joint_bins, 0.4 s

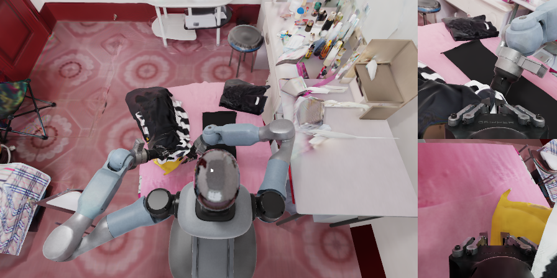R joints -151 -72 102 98 16 6 -36, 313 201 21, -23 62 -75, 37 77 52, 22. L joints 154 -27 -126 -137 -83 37 33, 311 209 200, 45 -65 -61, -70 -68 22, 10. Camera -161 13 1259, 45 2 -89, 3 -100 -1

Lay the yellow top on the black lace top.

129 130 128 130 128 128 128 0 128 128 128 128 128 128 128 0
